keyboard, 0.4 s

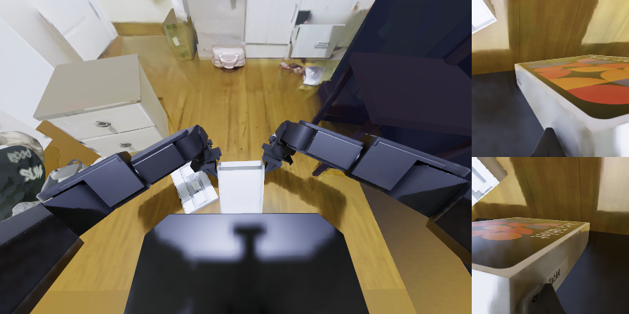R 110 506 234, -36 86 -36, 93 32 -16, 0. L -72 512 222, 36 86 -37, 93 -32 17, 0. Base. Camera 761, 0 86 50, 100 0 0

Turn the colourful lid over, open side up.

R> s1 k1 L> s2 k1
